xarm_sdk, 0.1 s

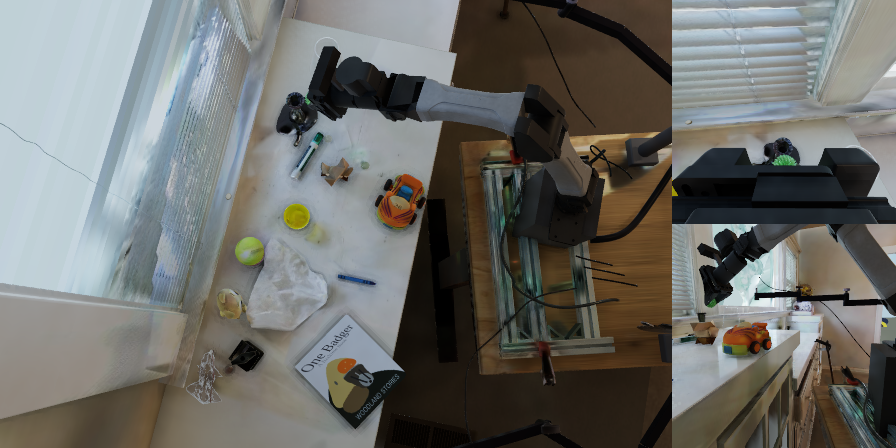R 607 -60 124, 85 -8 -53, -10 -100 0, 30. Camera 449 404 1380, 4 -17 -99, -97 -22 -1
arm.set_servo_cartesian([606.7, -60.1, 124.2, -179.7, -58.2, -5.9])
arm.set_gripper_position(347)

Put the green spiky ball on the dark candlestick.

arm.set_servo_cartesian([628.4, -61.4, 123.4, -179.8, -58.1, -5.8])
arm.set_gripper_position(231)
